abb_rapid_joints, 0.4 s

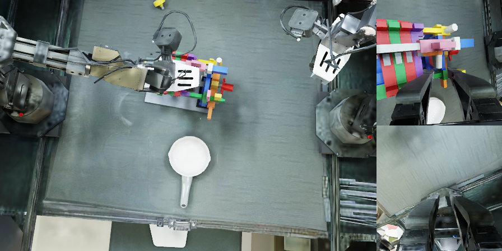R joints -24 -35 27 1 91 3, 71 -288 266, 5 12 -99, 90 -43 -1, 16. L joints -3 4 14 31 44 -108, 47 -3 177, 33 -51 -80, -15 -86 49, 21. Camera -272 -11 1031, 23 1 -97, 7 -100 0
T_ROB_R: MoveAbsJ [-23.8,-35.4,26.6,0.9,90.9,2.6], vmax, fine, tool0;
T_ROB_R: g_MoveTo 15.7;
T_ROB_L: MoveAbsJ [-3.2,4.5,14.0,31.1,43.5,-107.6], vmax, fine, tool0;
T_ROB_L: g_MoveTo 21.0;

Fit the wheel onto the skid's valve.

T_ROB_L: MoveAbsJ [-3.8,3.7,13.2,31.0,45.4,-106.9], vmax, fine, tool0;
T_ROB_L: g_MoveTo 52.0;
